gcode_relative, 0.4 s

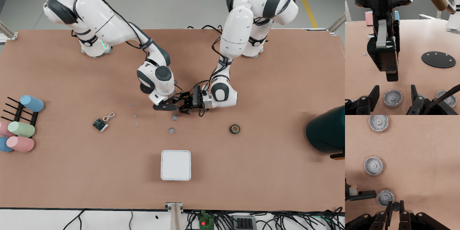R 428 -21 50, -2 0 -100, -3 -100 0, 17. L 423 21 42, -5 -94 -35, -100 6 0, 57. Camera 855 22 1061, -33 -1 -94, -1 100 -1

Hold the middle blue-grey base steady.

T1 G91 G1 X0.6 Y0.0 Z0.0 A0.0 B0.0 C0.1 S0.3
T2 G91 G1 X0.1 Y-0.2 Z-0.5 A0.0 B0.0 C0.0 S57.4
